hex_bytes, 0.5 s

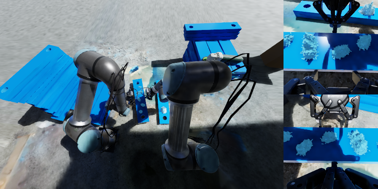R 6 890 366, -49 87 -8, -16 0 99, 0. L -126 904 346, 49 87 7, 15 -1 -99, 88. Camera 940, -5 91 41, 100 5 0

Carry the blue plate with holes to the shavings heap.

A2F9FF6BA7B97F3892FF78085B95817AC7FA88D000
